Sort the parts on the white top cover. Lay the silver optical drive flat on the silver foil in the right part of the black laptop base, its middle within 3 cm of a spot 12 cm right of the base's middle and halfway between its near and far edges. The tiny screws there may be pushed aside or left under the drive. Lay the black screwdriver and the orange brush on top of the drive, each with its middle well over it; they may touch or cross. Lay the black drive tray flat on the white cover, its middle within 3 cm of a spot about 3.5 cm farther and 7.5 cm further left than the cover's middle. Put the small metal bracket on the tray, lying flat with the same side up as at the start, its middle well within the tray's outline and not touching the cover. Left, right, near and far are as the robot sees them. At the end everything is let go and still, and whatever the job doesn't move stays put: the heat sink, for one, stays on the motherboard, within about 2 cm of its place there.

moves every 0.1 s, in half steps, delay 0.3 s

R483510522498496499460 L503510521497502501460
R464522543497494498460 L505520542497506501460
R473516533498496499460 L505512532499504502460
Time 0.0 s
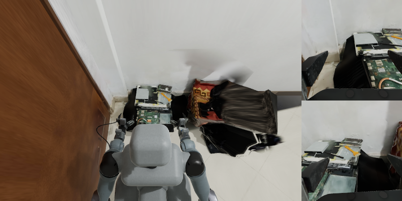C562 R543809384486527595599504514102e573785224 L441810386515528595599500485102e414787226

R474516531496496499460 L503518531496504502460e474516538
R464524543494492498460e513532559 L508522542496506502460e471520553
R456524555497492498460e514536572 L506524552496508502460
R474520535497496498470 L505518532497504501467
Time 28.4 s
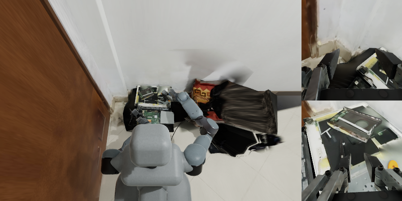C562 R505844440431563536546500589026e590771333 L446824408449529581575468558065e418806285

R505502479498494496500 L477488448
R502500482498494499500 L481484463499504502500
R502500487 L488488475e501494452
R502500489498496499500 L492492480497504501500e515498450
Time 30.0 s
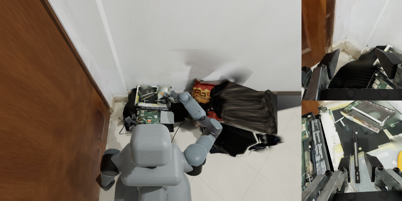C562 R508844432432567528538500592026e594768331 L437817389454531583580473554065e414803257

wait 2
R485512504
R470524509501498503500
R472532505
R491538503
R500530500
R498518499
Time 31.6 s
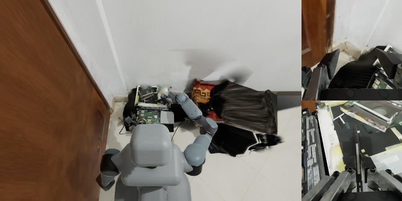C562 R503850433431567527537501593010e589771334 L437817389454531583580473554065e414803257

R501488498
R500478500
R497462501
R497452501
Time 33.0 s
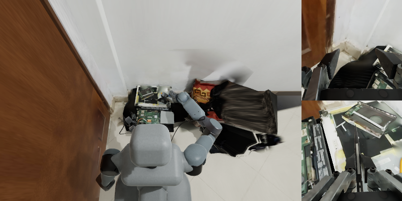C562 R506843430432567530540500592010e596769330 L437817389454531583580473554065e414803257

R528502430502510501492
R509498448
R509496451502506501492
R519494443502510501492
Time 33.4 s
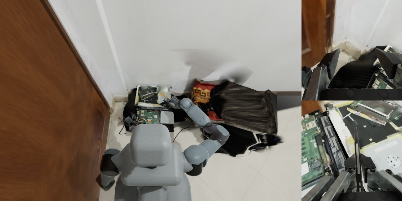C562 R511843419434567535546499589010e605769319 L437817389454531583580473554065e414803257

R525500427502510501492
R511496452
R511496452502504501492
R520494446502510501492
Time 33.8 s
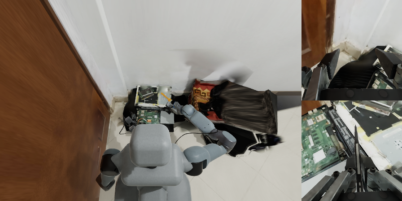C562 R515843408436566539552499586010e613767307 L437817389454531583580473554065e414803257

R523500434500510500492
R510498449
R510500461502504501492
R512502467502506501492e512492465
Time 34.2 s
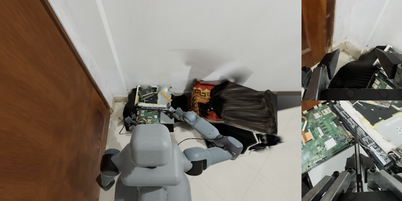C562 R520843398439566544557498582010e619763297 L437817389454531583580473554065e414803257

R509506465502506501492e510494468
R508504474
R507504478500502500492
R506502484
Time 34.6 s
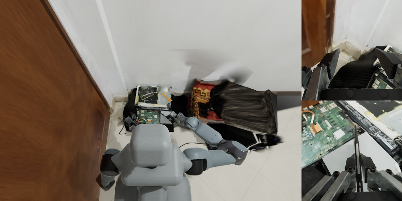C562 R523843389441565547560497580010e622760290 L437817389454531583580473554065e414803257

R501506491
R499512497
R500516500
R500518500
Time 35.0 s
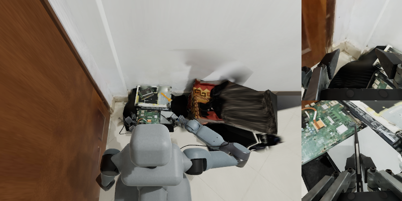C562 R524844385441565548561497579010e623758287 L437817389454531583580473554065e414803257

R500514500
R500508500499502502514
R498502499499502502512
R500502500500500500510
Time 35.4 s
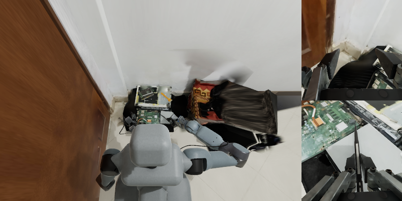C562 R524847386441565548561497579010e623759287 L437817389454531583580473554065e414803257

hold
hold
hold
hold
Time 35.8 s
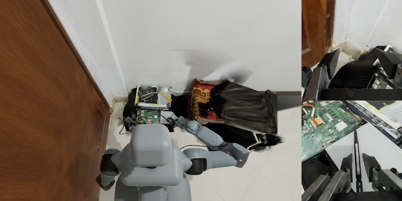C562 R524847386441565548562497579020e623759287 L437817389454531583580473554065e414803257

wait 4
R501480513
R503458528500502500500
R504462555503504502500
R504482573504504505500
R508498578504506505500
R511498551503506502500
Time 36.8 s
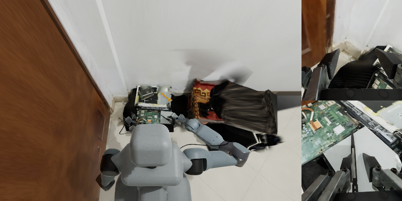C562 R525844389442565548562498578021e623760289 L437817389454531583580473554065e414803257

R510496550503504502522
R507496565502504504522
R509496580502508504514
R510498553503506502500
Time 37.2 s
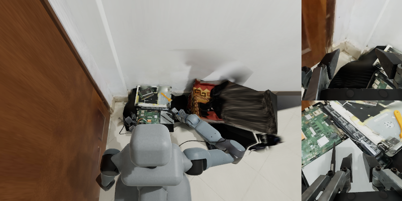C562 R526843401441563551564498577024e619764293 L437817389454531583580473554065e414803257

R510496550503504502500
R510498564502504504500
R510496579502506504500e466530533
R511498551502506501500e476522518
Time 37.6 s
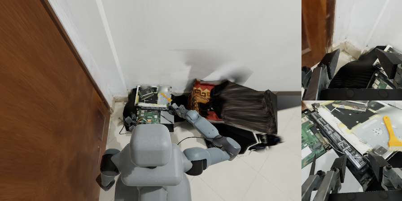C562 R527843412442561553567499574042e615768299 L437817389454531583580473554065e414803257

R510496550502506504500
R508498556502504504500
R509496559503504502500
R509496547503504502500
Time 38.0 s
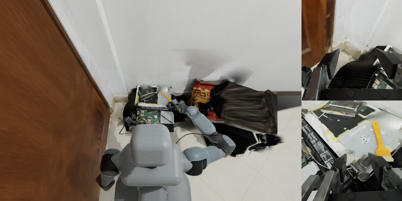C562 R528844424442560556569500572042e610773304 L437817389454531583580473554065e414803257

R505498532
R505498528502504501500
R505496525
R503496521
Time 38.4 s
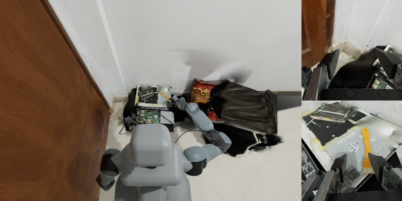C562 R529844433442558558571500571042e606775309 L437817389454531583580473554065e414803257

R503494521
R500496517
R500496517501502503500
R500496517
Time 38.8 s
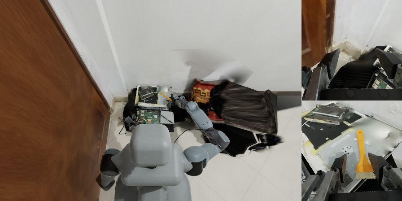C562 R530844438443557559572500570042e604775312 L437817389454531583580473554065e414803257

R503496514
R503494509
R501496503
R498494503
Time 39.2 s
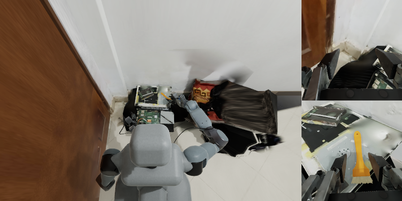C562 R530844440443557559572501569042e602776314 L437817389454531583580473554065e414803257

R498494503
R498494503
R499494502
R499494502
R499494502
R499496502
R499496502
R501496503
R501496503
R501496503
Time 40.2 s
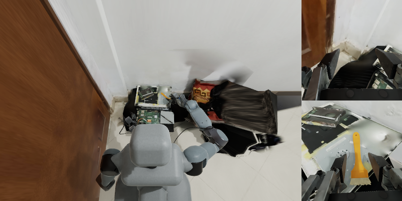C562 R530844441443557559572501569042e602776315 L437817389454531583580473554065e414803257

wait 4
R488510514
R478520526
R479532520
R493540510
R502532501
R501518498
R501508498500498500460
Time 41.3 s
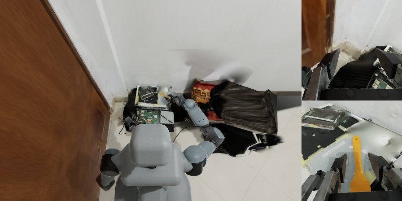C562 R526847445442556560572501569042e597778318 L437817389454531583580473554065e414803257

R499506497500498500460
R499506497501500498472
R499506497500500500476
R498502496498500499476
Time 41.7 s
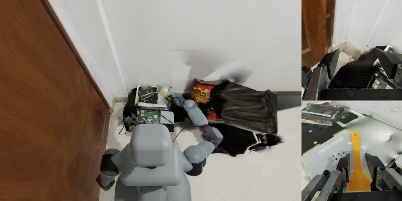C562 R526850446442556559572501570027e596778319 L437817389454531583580473554065e414803257

R498500496498500499476
R499488497
R502478497
R503462499
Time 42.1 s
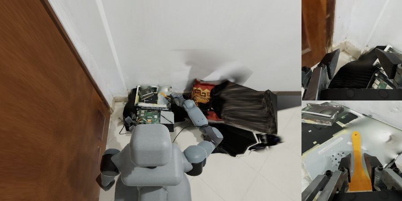C562 R526850446442556560572500569025e596778319 L437817389454531583580473554065e414803257

R499454502
R499468502
R497488501
hold
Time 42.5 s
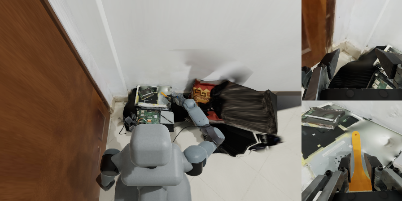C562 R526845445442557559572501569025e598777318 L437817389454531583580473554065e414803257

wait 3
R502502468500498500490
R504502440502496501490
R502502453
R495498453500496500490
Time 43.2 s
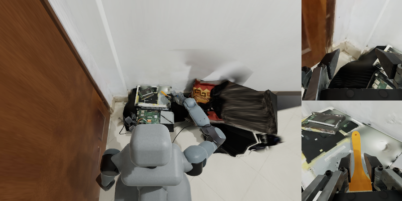C562 R526842444442556559572500570025e600776317 L437817389454531583580473554065e414803257

R500494440503494499490
R503500425503494499490
R497500450
R495496451502494501490
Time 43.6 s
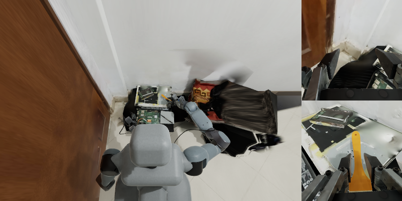C562 R527842434441556558570499571025e605775310 L437817389454531583580473554065e414803257

R501494438502494501490
R504502426500494500490
R496500449e516494462
R497498450502496501490e516494462
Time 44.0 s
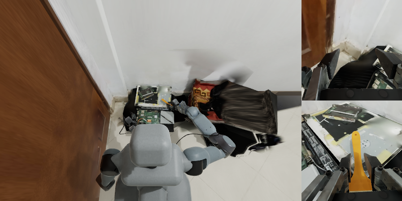C562 R528842422439555557568498574025e611773302 L437817389454531583580473554065e414803257

R499494437502496501490
R502500429501494498490
R497498450
R500502461
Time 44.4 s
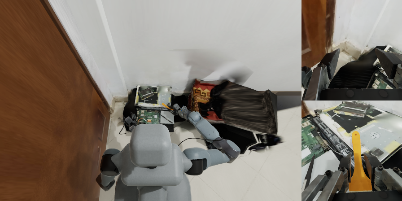C562 R528842410437554556565498576025e616770294 L437817389454531583580473554065e414803257

R501506462502498501490
R500508464
R500508471500496500490
R500504476
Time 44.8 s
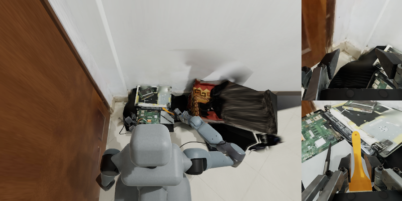C562 R529842400436554555564497577025e620765288 L437817389454531583580473554065e414803257

R499504480
R499510487
R499514494
R499518497
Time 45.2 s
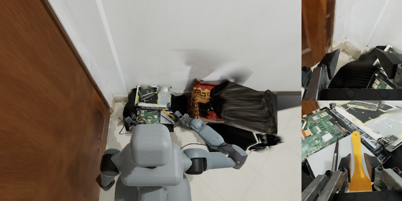C562 R529843395435554554562497578025e621763285 L437817389454531583580473554065e414803257

R498518496
R499514497
R499508497500500500514
R499504497500500500511
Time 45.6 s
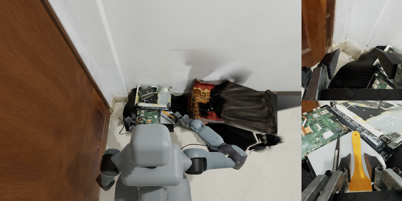C562 R529846394435554554562497578025e621764285 L437817389454531583580473554065e414803257

R498504496500500500508
R498502496
R498502496
R499502497
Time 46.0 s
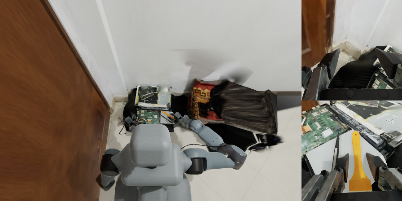C562 R529846394435554554562497578034e620764285 L437817389454531583580473554065e414803257

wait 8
R498482511498496499500
R497462522499492497500
R497464544500482493500
R496482553498472489500
R500494560496470488486
R503498560496470488486
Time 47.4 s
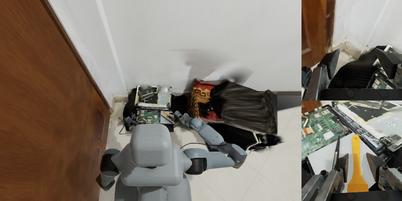C562 R528843396433556549558497582035e620764288 L437817389454531583580473554065e414803257

R503500560496470488490
R503500557496470488500
R503498557496472488500
R504500558496472488500
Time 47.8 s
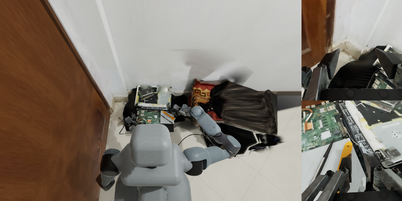C562 R527843405429563530536496593022e614766303 L437817389454531583580473554065e414803257

R504498541498484492500
R504498537497488493500
R503504528496482492500
R497496537499482494500
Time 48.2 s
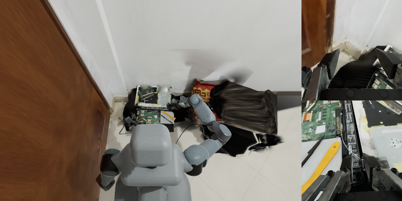C562 R527843414430570513514497599021e605766322 L437817389454531583580473554065e414803257

R504498527501490496500
R504500522499494494500
R500500517498492496500
R495494521499490497500
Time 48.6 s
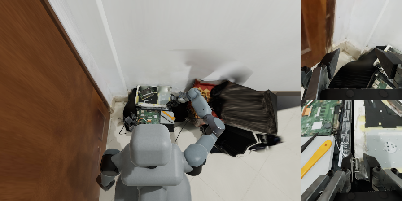C562 R526844419432573503502498600021e597764333 L437817389454531583580473554065e414803257

R501498520499492497500
R501498520499492497500
R500500517499492494500
R500498514e483482522
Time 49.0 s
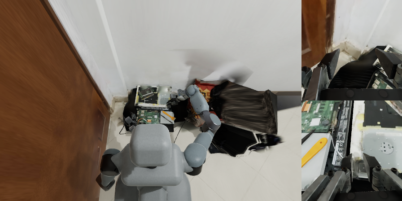C562 R526844422434575497495500600021e591763339 L437817389454531583580473554065e414803257

R500496507e496486509
R505500503
R499496504
R497496505
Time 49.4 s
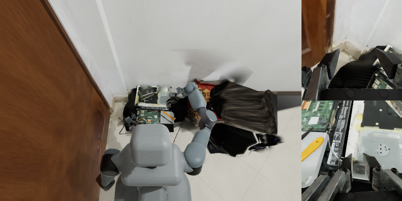C562 R526844424436577493491501600021e586760344 L437817389454531583580473554065e414803257

R497496505
R497496505
R497496505
R497496505
R496496502
R496496502
R499496502
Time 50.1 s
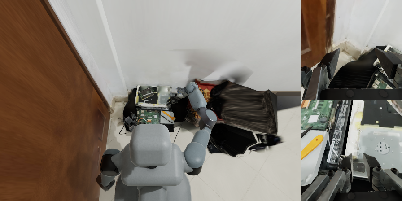C562 R527844424437577494491501600021e586760344 L437817389454531583580473554065e414803257

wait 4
R476508500501504503500
R452520499501506503500
R456534494
R469538496500502500500
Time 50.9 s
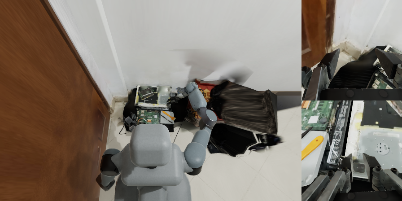C562 R526844425436577494492500600021e585760344 L437817389454531583580473554065e414803257

R491528499
R499518494
R499508497
R499506497
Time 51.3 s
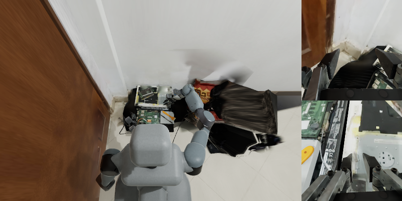C562 R519850425435576497494500600021e583763344 L437817389454531583580473554065e414803257

R499508497498500499480
R499508497498500499480
R501508498500500500490
R501506498e501492506
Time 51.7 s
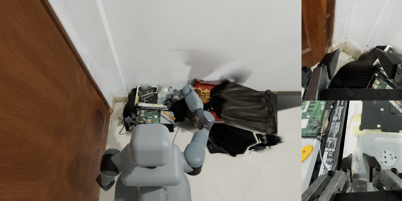C562 R519850424435576497495500600016e583763344 L437817389454531583580473554065e414803257

R502502497e504490505
R507498497
R504488498
R501478498
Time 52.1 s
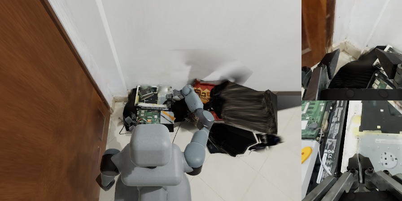C562 R518851424435576497495500600004e583763344 L437817389454531583580473554065e414803257

R498464499
R497452501
R497466501
R497486501
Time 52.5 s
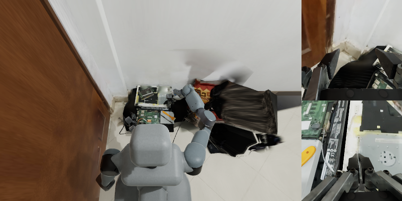C562 R519848424436576497495500600004e585761343 L437817389454531583580473554065e414803257

hold
hold
hold
R476500515499510502497
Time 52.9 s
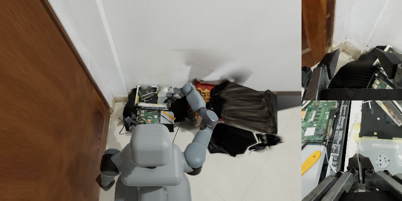C562 R519843424435576497495500600004e587759343 L437817389454531583580473554065e414803257

R453500531501520503497
R435500536501524506497
R433498535501526506497
R449498526502520504497
R446498526502520504497
R442500536501526506497
